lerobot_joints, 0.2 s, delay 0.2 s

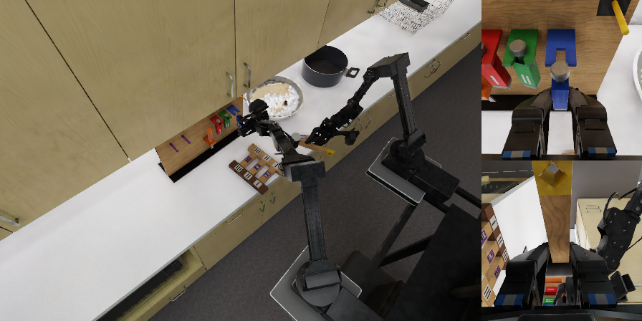R joints -10 41 41 -94 -90 -82, 313 -135 201, 13 99 -2, -1 2 100, 22. L joints -38 54 -25 -97 -29 83, 605 -58 179, 87 -9 -49, -11 -99 -2, 18. Camera 85 525 1132, 35 -39 -86, -75 -67 0
{"right_j1.pos": -9.7, "right_j2.pos": 41.4, "right_j3.pos": 40.9, "right_j4.pos": -93.6, "right_j5.pos": -89.6, "right_j6.pos": -82.5, "right_grip.pos": 34, "left_j1.pos": -38.4, "left_j2.pos": 54.1, "left_j3.pos": -25.2, "left_j4.pos": -97.2, "left_j5.pos": -28.7, "left_j6.pos": 82.8, "left_grip.pos": 27}

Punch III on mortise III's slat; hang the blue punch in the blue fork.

{"right_j1.pos": -9.7, "right_j2.pos": 41.4, "right_j3.pos": 40.9, "right_j4.pos": -93.6, "right_j5.pos": -89.6, "right_j6.pos": -82.5, "right_grip.pos": 11, "left_j1.pos": -38.2, "left_j2.pos": 55.3, "left_j3.pos": -28.0, "left_j4.pos": -100.9, "left_j5.pos": -29.0, "left_j6.pos": 86.3, "left_grip.pos": 7}
